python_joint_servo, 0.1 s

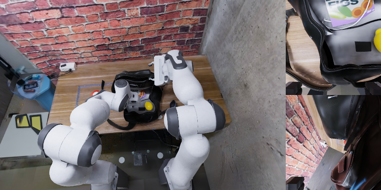R joints 48 6 -51 -124 82 114 72, 585 -128 355, 30 86 -42, -88 8 -47, 78. L joints -9 -4 -16 -145 -2 141 27, 414 57 208, 0 0 -100, -10 -100 0, 78. Camera -106 -31 1222, 51 -3 -86, -10 -100 -2
right.servo_j([0.833, 0.106, -0.893, -2.159, 1.438, 1.994, 1.261])
right.gripper.move(0.078)
left.servo_j([-0.154, -0.069, -0.279, -2.522, -0.029, 2.455, 0.469])
left.gripper.move(0.078)

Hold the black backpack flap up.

right.servo_j([0.835, 0.098, -0.890, -2.163, 1.438, 2.000, 1.261])
left.servo_j([-0.175, 0.003, -0.316, -2.503, 0.036, 2.556, 0.326])
